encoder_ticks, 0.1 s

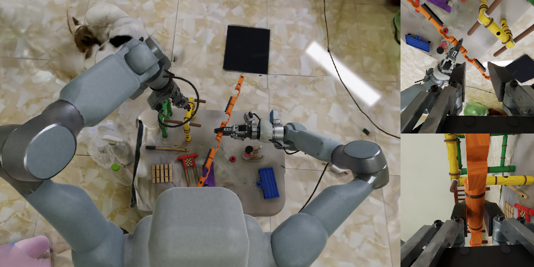R joints 14 41 -98 76 131 -34 -67, 439 -76 136, 5 100 1, 0 1 -100, 20. L joints -89 -76 127 -96 61 -36 -42, 458 32 330, 4 -37 -93, 87 47 -15, 29. Camera -4 -2 1285, 35 -1 -94, -1 -100 0
2206,2509,932,2909,3536,1666,1282,20,1031,1182,3490,952,2746,1643,1568,29

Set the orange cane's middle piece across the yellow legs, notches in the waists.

2206,2509,932,2909,3536,1666,1282,8,1025,1168,3535,888,2568,1625,1761,30
